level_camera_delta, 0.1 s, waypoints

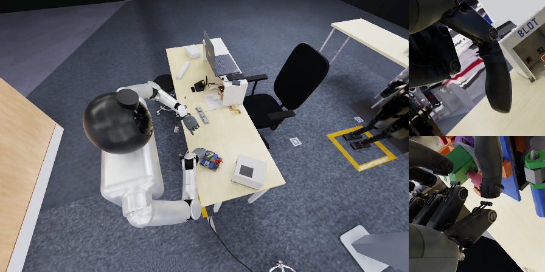R -47 1004 459, 27 93 -25, 20 20 96, 30, tips 22 90 50, 6 145 131, -22 87 78, -43 102 82, -63 120 75. L -87 975 688, 42 91 -9, -35 25 90, 37, tips 20 -59 61, 15 -141 138, -18 -101 59, -38 -117 63, -56 -130 67. Camera 1081, 0 83 56, 100 0 0

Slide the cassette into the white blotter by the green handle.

R494504520506504496497t500501499i500500500l500500500 L501500499500500500507t500500501i500502499
